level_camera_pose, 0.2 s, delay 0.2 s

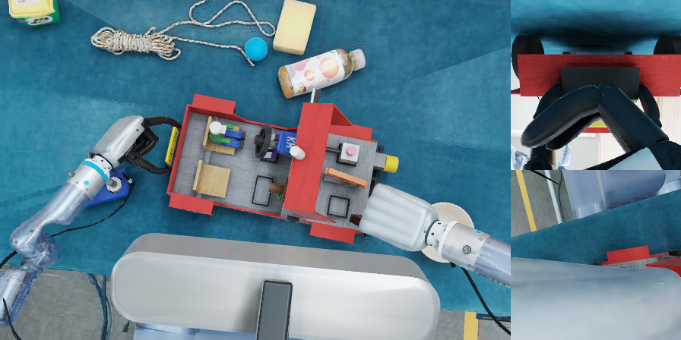R 212 904 62, -5 95 -30, -93 7 35, 33, tips -32 98 113, -52 122 134, -53 87 95, -55 85 65, -70 83 53. L -169 1039 219, 95 26 -19, 20 0 98, 80, tips 28 86 133, 44 150 141, 38 76 82, 48 74 63, 62 70 51. Camera 1112, 0 99 17, 100 0 0
R553726265495595470407507535033t500500500i500500500m500500500r500500500l500500500 L458760305595526481520500598080t500500500i500500500m500500500r500500500l500500500

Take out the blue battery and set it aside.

R554738254485595471409499541000 L458760305595526481520500598036
